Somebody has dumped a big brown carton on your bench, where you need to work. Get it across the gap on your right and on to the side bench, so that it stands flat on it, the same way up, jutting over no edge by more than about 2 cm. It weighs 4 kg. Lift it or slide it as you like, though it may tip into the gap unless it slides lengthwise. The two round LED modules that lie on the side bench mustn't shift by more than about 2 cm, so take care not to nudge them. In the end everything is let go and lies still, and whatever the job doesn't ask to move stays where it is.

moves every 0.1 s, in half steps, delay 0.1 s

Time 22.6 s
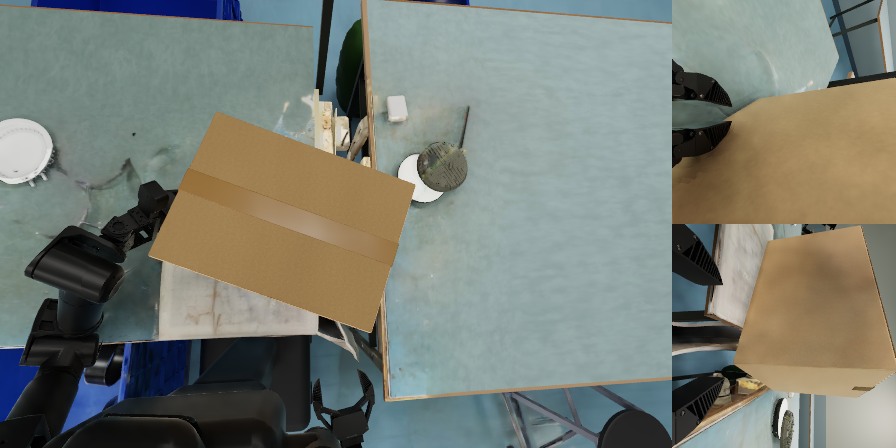C579 R524697195480514597598500520094e520626098 L446701303560555557568503426016e372697208

L540504469497510495500e498500500
L536504472497510497500e494496501
L533504475495510497500
L531504476495510497500
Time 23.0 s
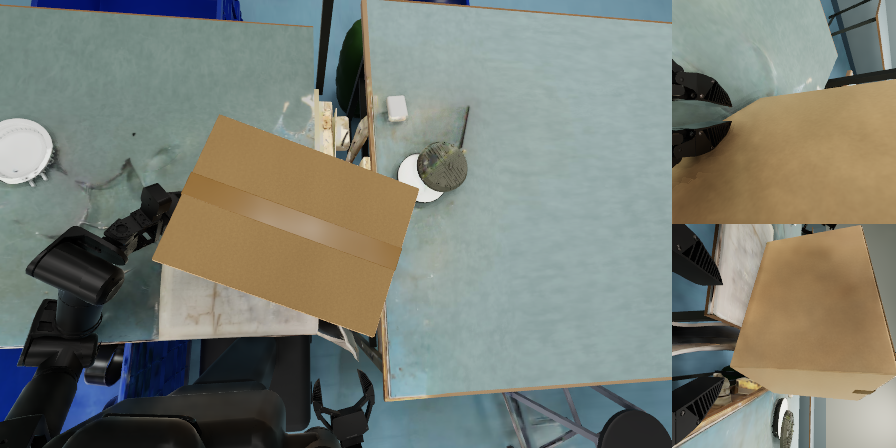C579 R524697195480514597598500520094e520626098 L447701302561555557567503426016e372697207

L531502476497510495500
L531502476497510495500
L531504476497508497500
L531504474495508497500
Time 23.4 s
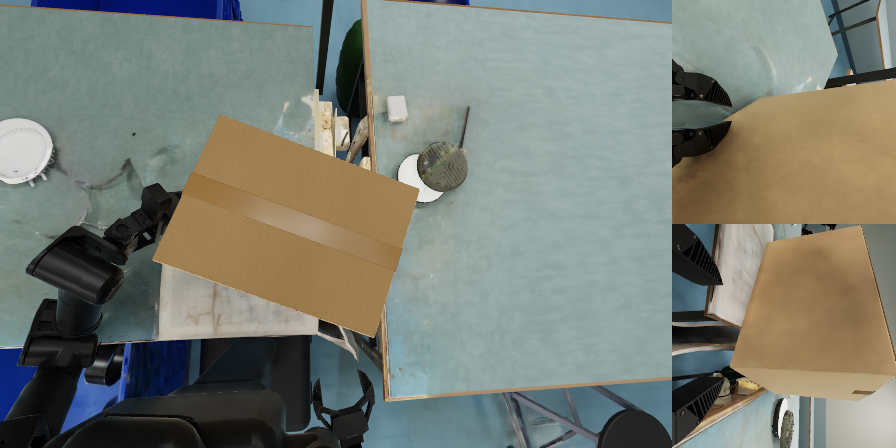C579 R524697195480514597598500520094e520626098 L447701302561555557567503426016e372697207

L531504474495510497500
L531502476497510495500
L533502475497510495500
L531504474495510497500
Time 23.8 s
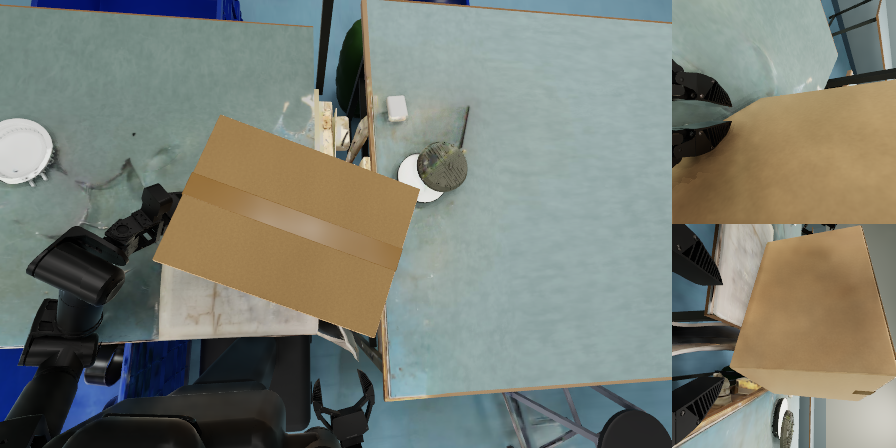C579 R524697195480514597598500520094e520626098 L447701302561555557568503426016e372697208

L531504474495510497500
L531502474497510497500
L531502476497510495500
L533502475497510495500
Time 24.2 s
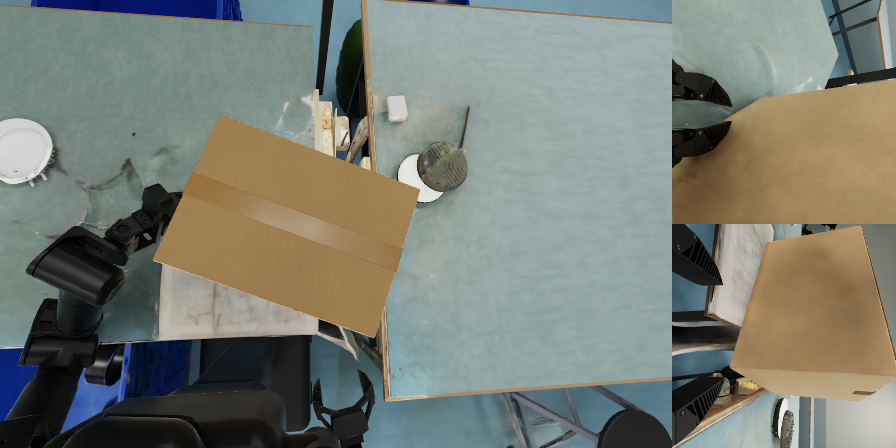C579 R524697195480514597598500520094e520626098 L448701302561555557567503426016e372697208

L531504474495510497500
L531502474495510497500
L531502474497510495500
L534504473497506495500
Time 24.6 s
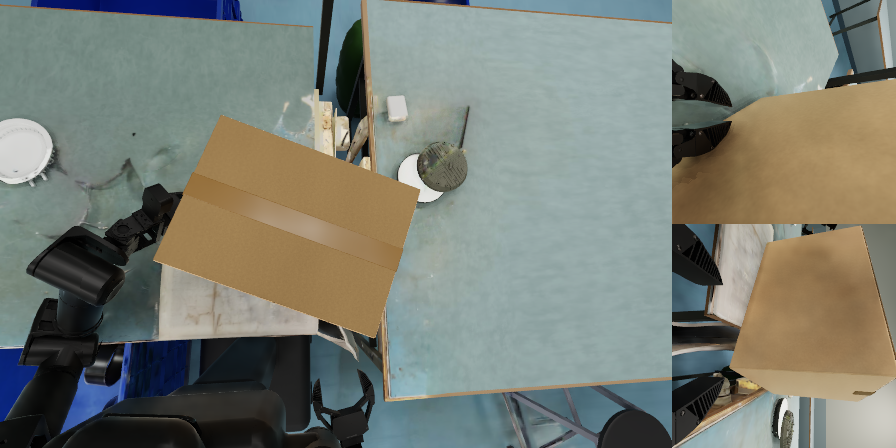C579 R524697195480514597598500520094e520626098 L448701301561555557567503426016e373697207

L536504470497504495500
L544504468497506495500
L545502466497508495500
L548502463497510497500
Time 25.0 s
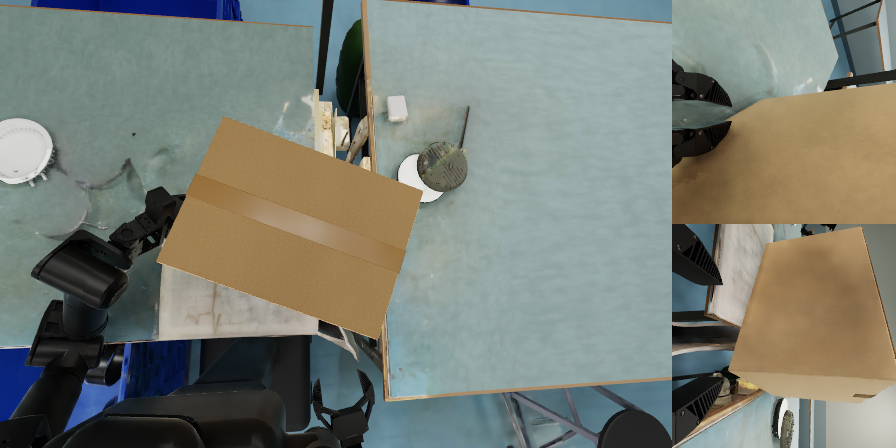C579 R524697195480514597598500520094e520626098 L449701301559555559569502428016e374699207

L552500462497510497500e506502500
L556500461497510495500e506502500
L556500459497512495500
L551498465499510496500
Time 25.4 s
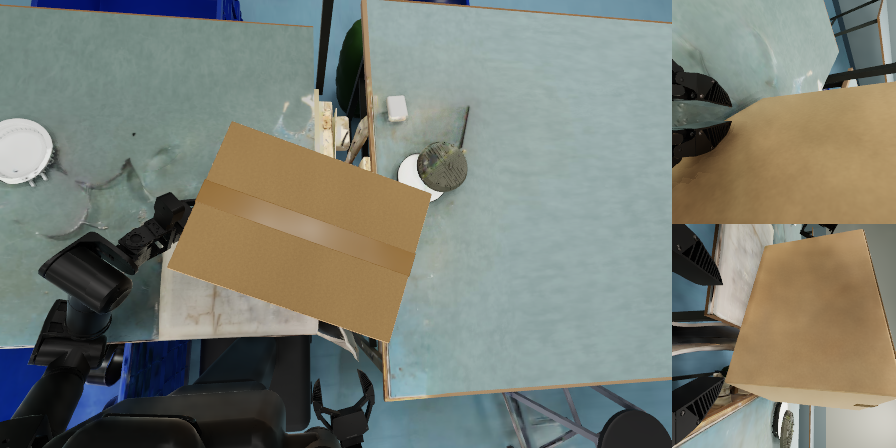C579 R524697195480514597598500520094e520626098 L454702298560555559569502428016e376699206

L550498463497510495500
L552500460497512495500
L552500460497512495500e500500502
L552502460497512497500e499498504
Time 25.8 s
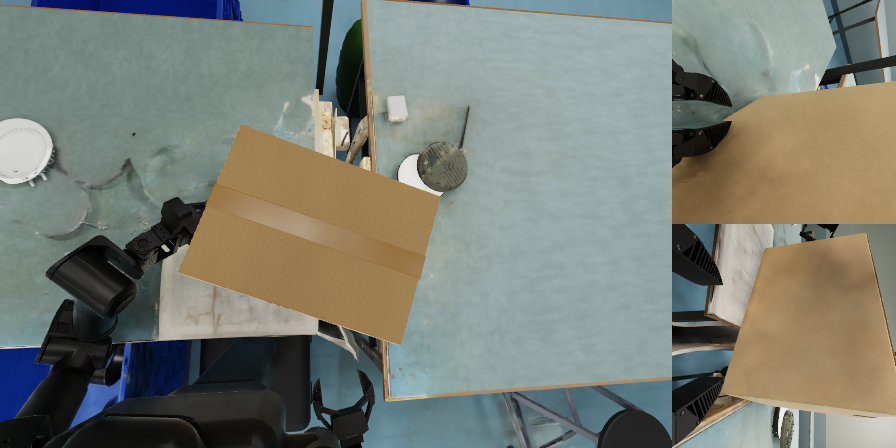C579 R524697195480514597598500520094e520626098 L458701295560554559569502427016e378700206

L550504461497512497500
L557506457497512497500
L557506455495514497500e505500503
L555504455495514497500e500496506
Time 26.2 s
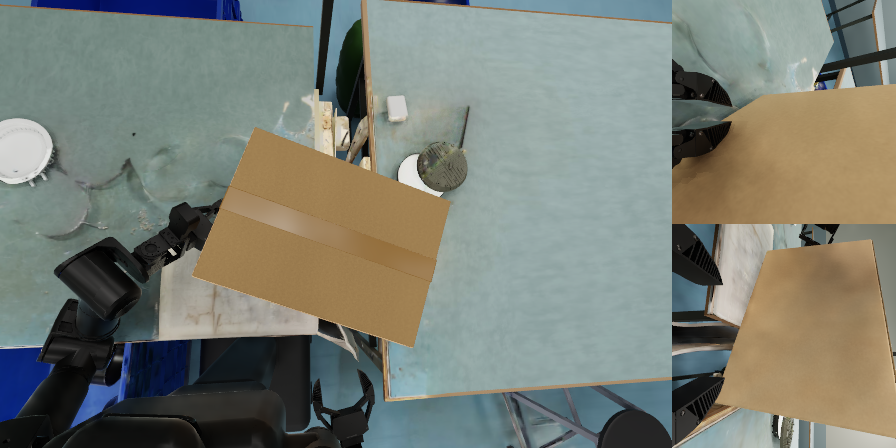C579 R524697195480514597598500520094e520626098 L461701294561553559568503427017e379700206

L572506443495516497500
L566506444495516495500
L571504439494518493500
L569504439494518493500e500496506
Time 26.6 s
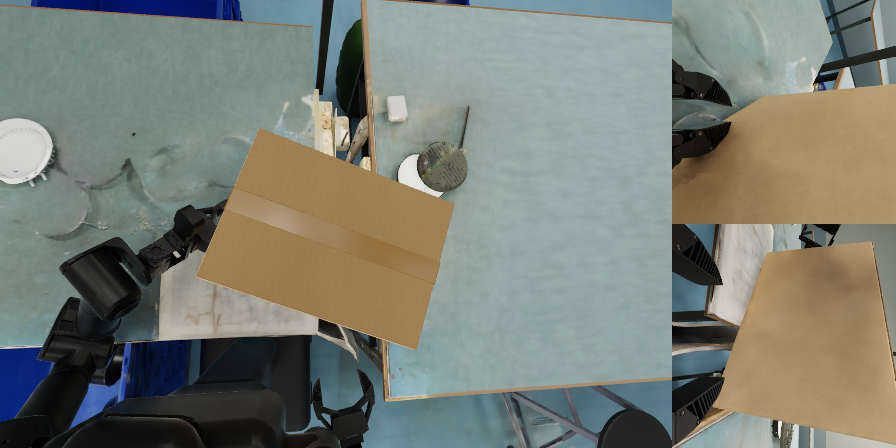C579 R524697195480514597598500520094e520626098 L463701293560554560569504428017e379700207

L576502432494520493500
L570502435492522494500
L551496456497514495500
L538496470499508496500e496492509
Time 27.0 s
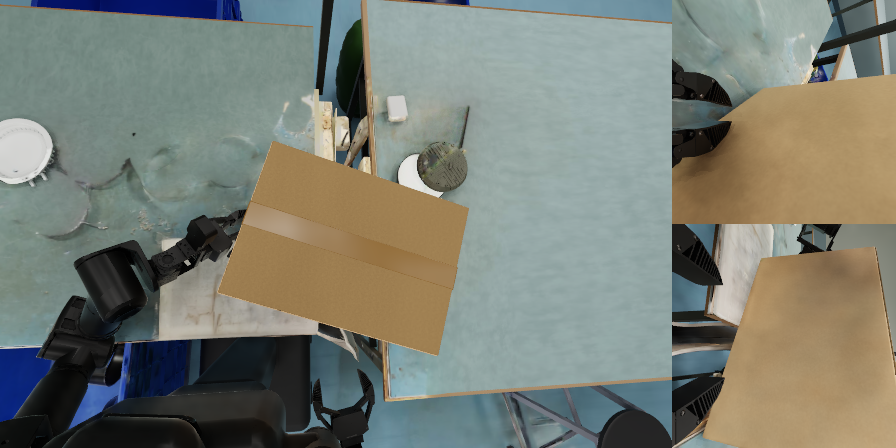C579 R524697195480514597598500520094e520626098 L471701286564554555564502423016e379699208

L545496466499508496500e493490512
L546496462497512497500
L546498462497512495500
L546498462497512495500
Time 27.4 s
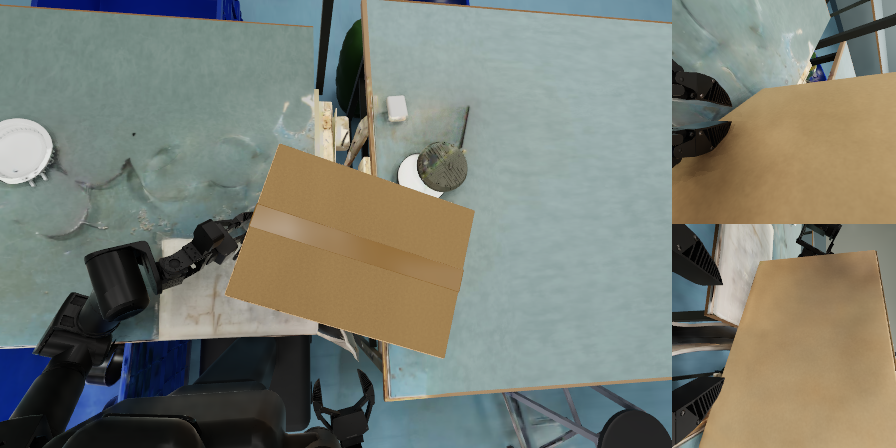C579 R524697195480514597598500520094e520626098 L475701284564553555564503423016e378698210

L549498459497512495500e496492509
L560498450497514495500
L560498450496516493500
L553500450496514493500
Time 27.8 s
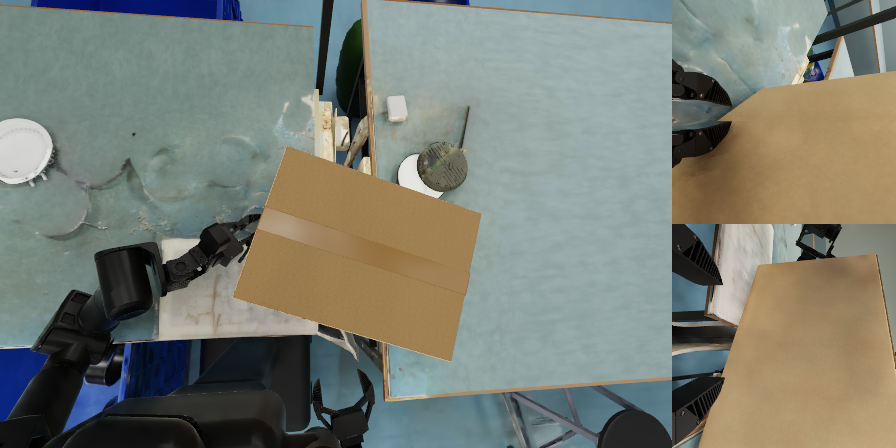C579 R524697195480514597598500520094e520626098 L478701283565552556564503423017e378697211

L555498447496514493500e496494509
L564498441496516493500
L566502436494520493500e504496509
L562502441494516493500e495490514
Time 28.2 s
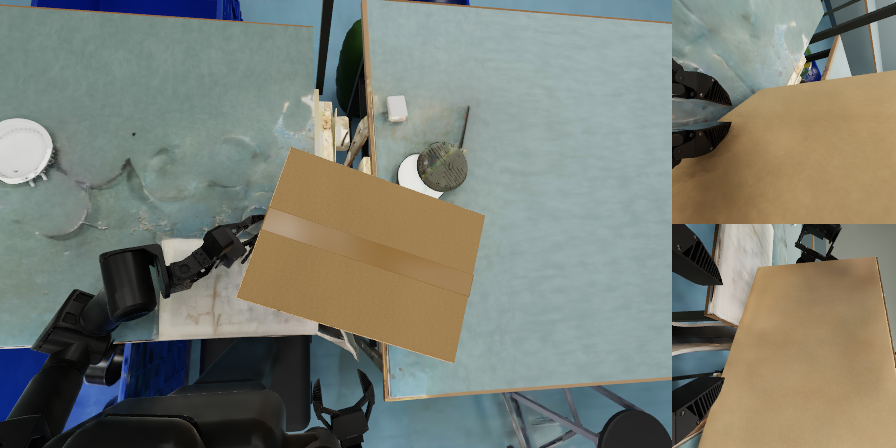C579 R524697195480514597598500520094e520626098 L481700281566551556563503422017e378697211

L543500456497512495500
L527500475499508496500
L528500472497508497500
L530500470497508497500
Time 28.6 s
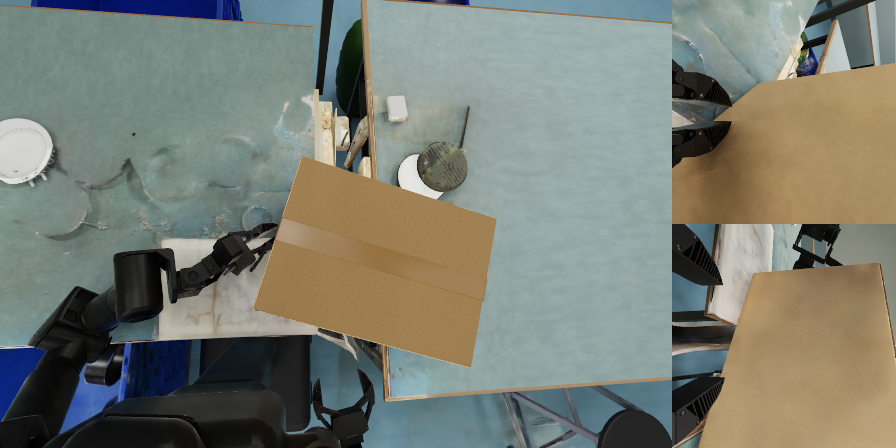C579 R524697195480514597598500520094e520626098 L486701277569550553560502420016e377695213

L531500467497508497500e502494508
L529500468497510497500e498492509
L527500468495510497500
L527498468495510497500
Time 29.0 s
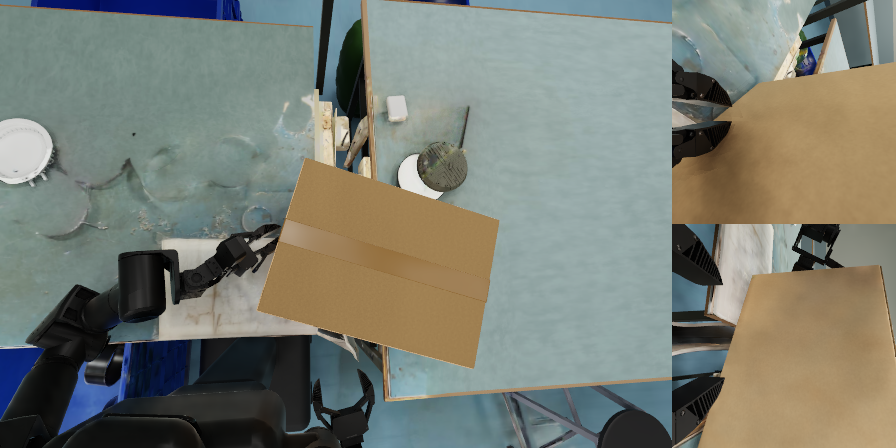C579 R524697195480514597598500520094e520626098 L488700277569550553560503420016e377695214

L529498468497510495500
L529498468497510495500
L529498466495510495500
L529498466495510497500
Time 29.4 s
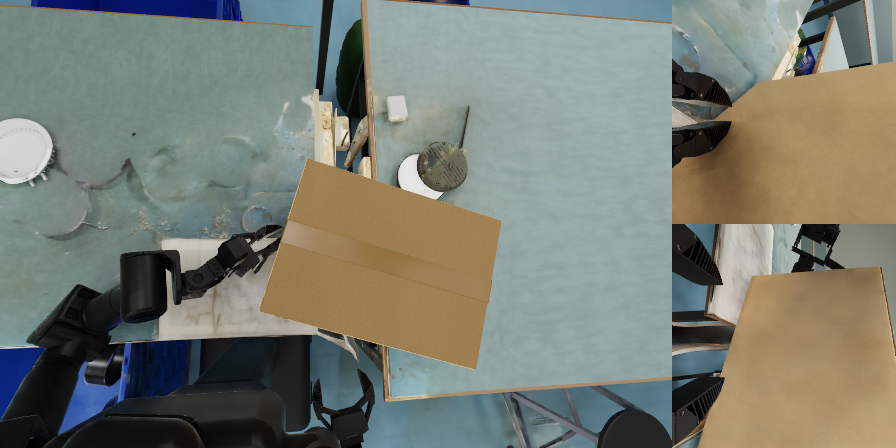C579 R524697195480514597598500520094e520626098 L489700276569549553559503420016e377695214

L531498466495510497500e502494508
L527498468497508497500e496492509
L524498471497508497500
L522498472497508497500
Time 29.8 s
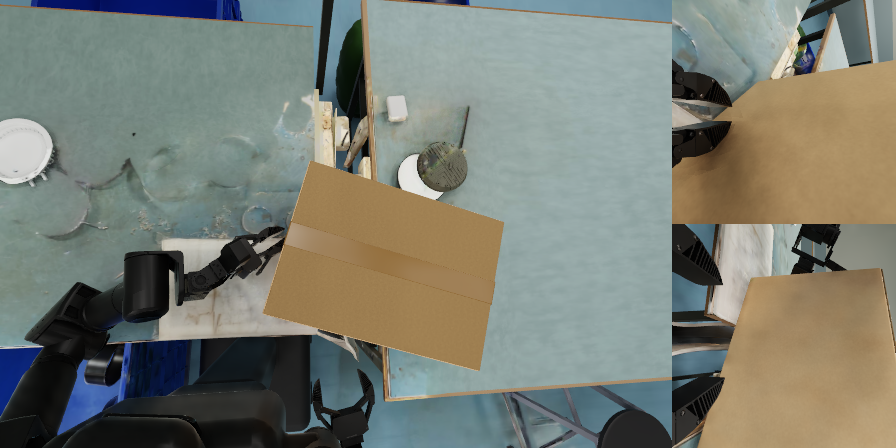C579 R524697195480514597598500520094e520626098 L490700275570549552559502419016e377694215

L526498471497510495500
L527498468497510495500
L525498469497508497500
L523498469495508497500
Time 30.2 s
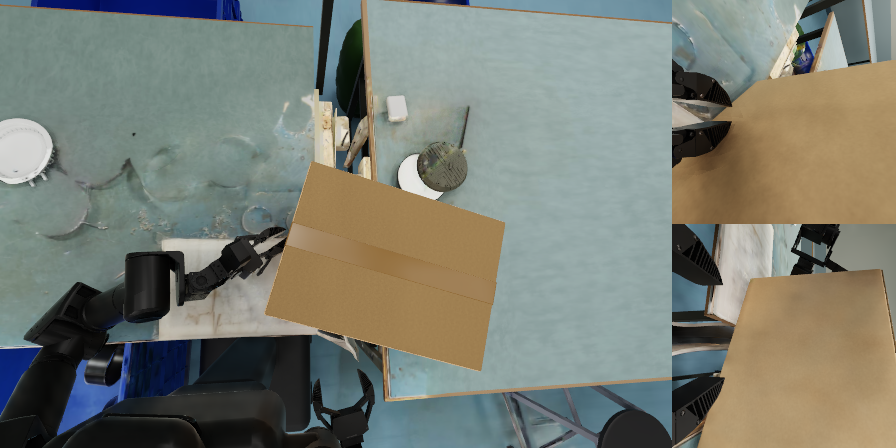C579 R524697195480514597598500520094e520626098 L491700275570548552558502419016e377694215

L523498469495508497500
L524498471495508497500e501496506
L522498472497508497500e499496504
L522498472497510497500
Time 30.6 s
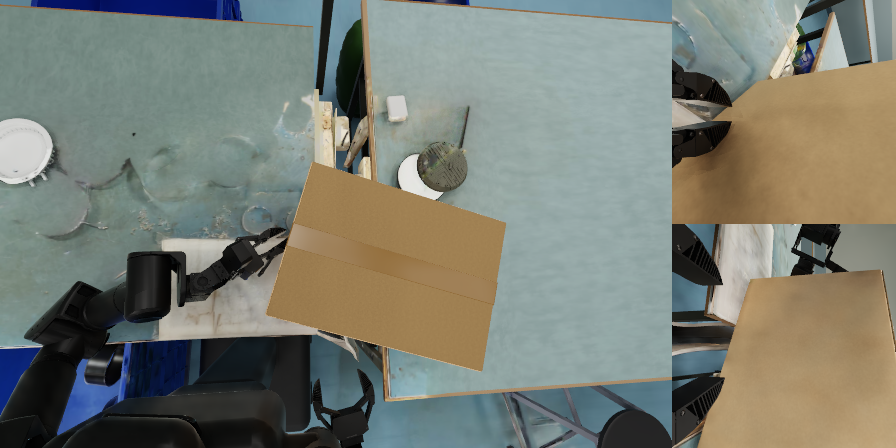C579 R524697195480514597598500520094e520626098 L491700274570549552559502419016e377693216

L520498472497508497500
L520498472495508497500
L520498472495508497500
L520498472495508497500
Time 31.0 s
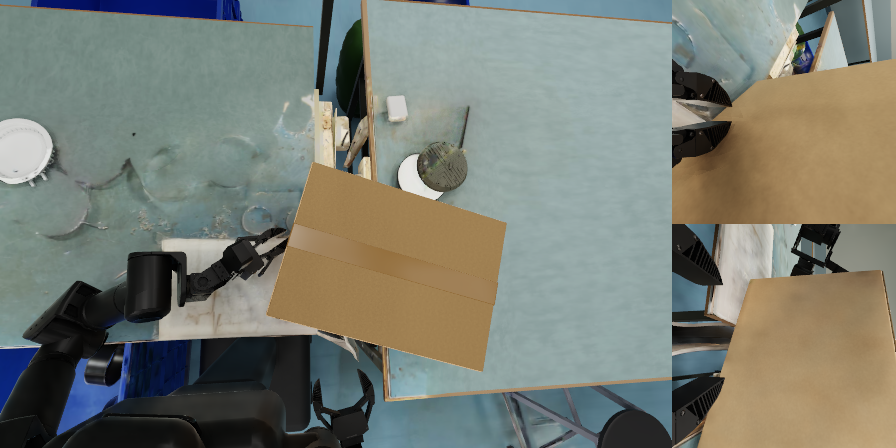C579 R524697195480514597598500520094e520626098 L492700274570549552558503419016e377693216

L520498472497508497500
L522498472497508497500
L522498472497508497500
L522498472495508497500
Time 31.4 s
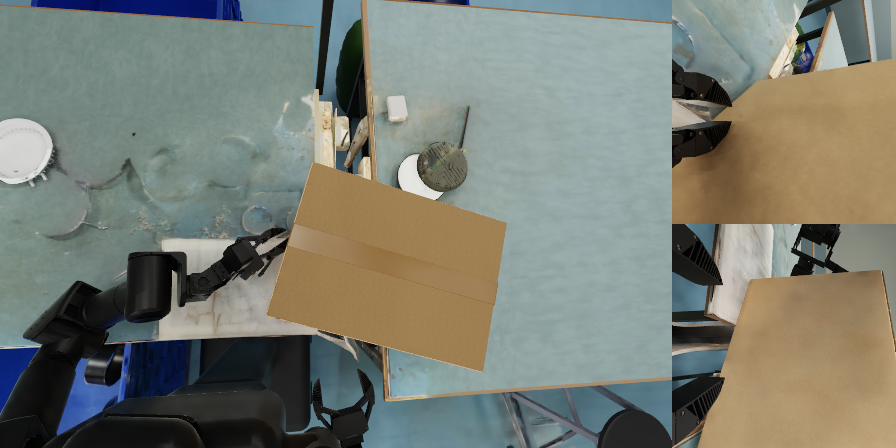C579 R524697195480514597598500520094e520626098 L492700274570549552558503419016e377693216

L524496471497506495500
L528494470498502492500
L533494467498502492500
L538492464497506495500
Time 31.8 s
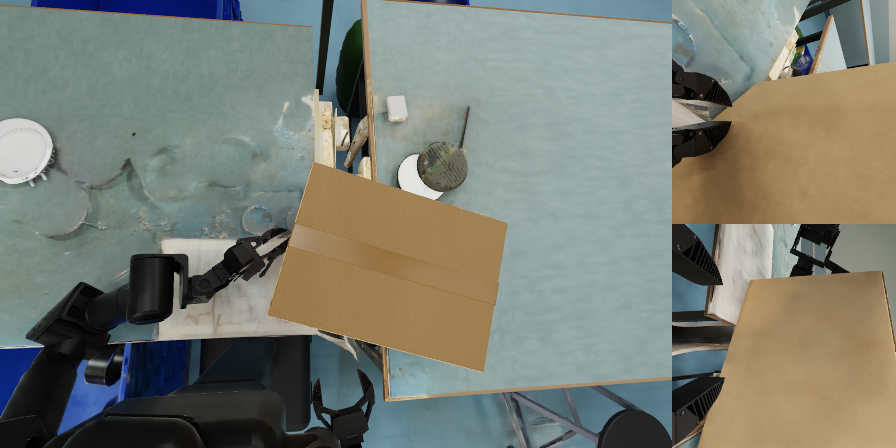C579 R524697195480514597598500520094e520626098 L492700274569548554561503420016e378694215

L544492462497510495500
L546492462496514493500e509494510
L546490460498514492500e507492513
L542490461499514494500
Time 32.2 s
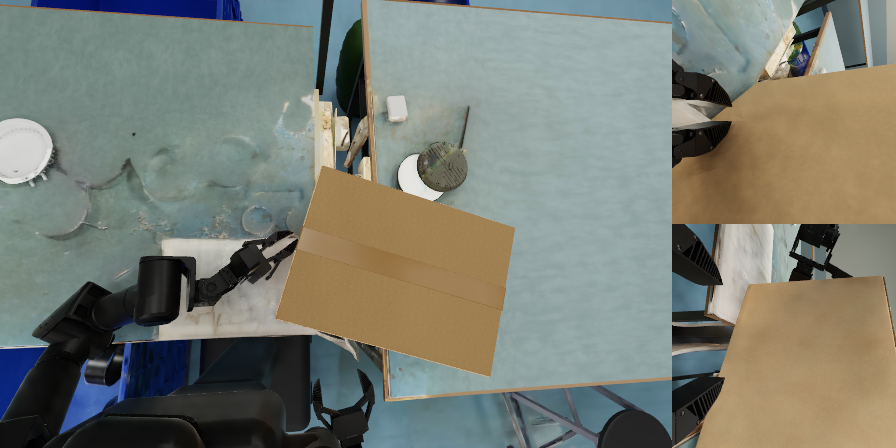C579 R524697195480514597598500520094e520626098 L496700272571546553559502420016e380694216

L540492463499512496500
L543492465499512494500
L546490462499512494500
L544490460497512495500
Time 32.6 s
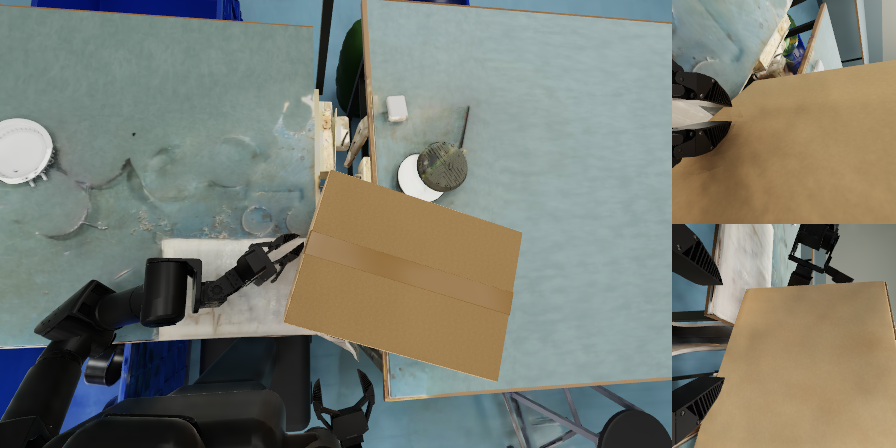C579 R524697195480514597598500520094e520626098 L500699270573545552557503418016e381693217

L544488460497514495500e512492514
L544490462499514494500e508490515
L542490463499512494500
L540490463499510494500
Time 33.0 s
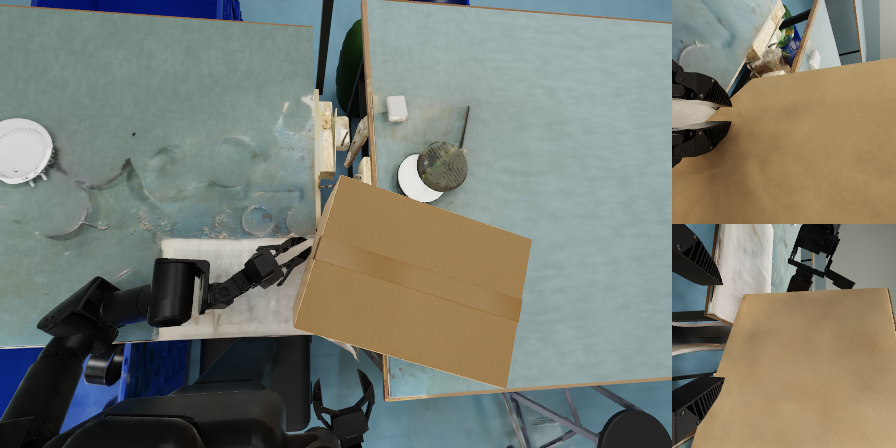C579 R524697195480514597598500520094e520626098 L505698268575544550554502416016e383692219

L542488461499510494500
L542490461496510493500
L542488461496508493500
L549488457498510492500e521494511
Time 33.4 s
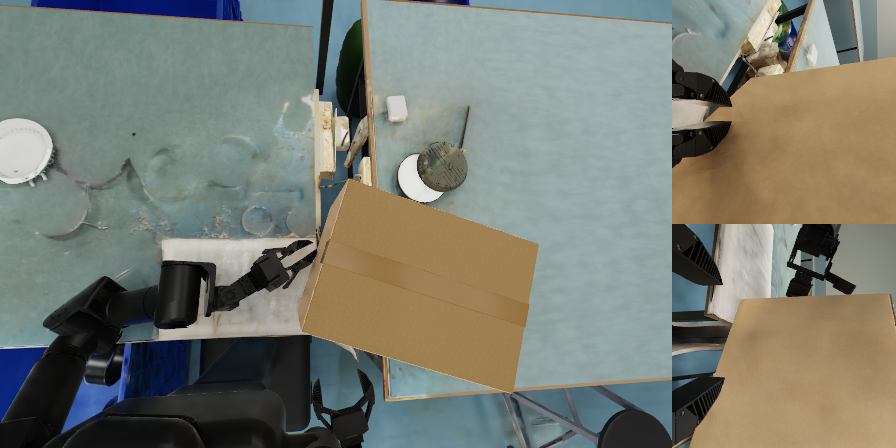C579 R524697195480514597598500520094e520626098 L509698266576543549553503416017e385692219

L553486456498510492500e520490514
L543488458499510494500
L538490464499508494500
L553488456499510494500e529496507
